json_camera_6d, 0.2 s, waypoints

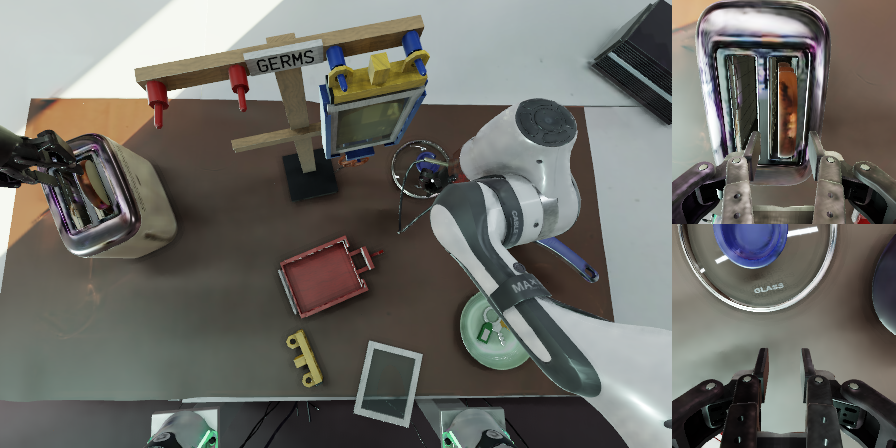R 236 -69 667, -4 14 99, 93 36 -2, 27. L -497 -90 514, -3 15 99, 88 -46 10, 46. Camera 763, 2 -15 -99
{"right": {"position": [0.236, -0.069, 0.667], "rotation": [0.358, -0.923, 0.144, 0.933, 0.359, -0.016], "gripper": 0.027}, "left": {"position": [-0.497, -0.090, 0.514], "rotation": [-0.465, -0.877, 0.122, 0.885, -0.456, 0.097], "gripper": 0.046}}

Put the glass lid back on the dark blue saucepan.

{"right": {"position": [0.239, -0.130, 0.684], "rotation": [0.557, -0.818, 0.143, 0.830, 0.555, -0.062], "gripper": 0.028}, "left": {"position": [-0.497, -0.090, 0.515], "rotation": [-0.469, -0.875, 0.120, 0.883, -0.461, 0.088], "gripper": 0.046}}
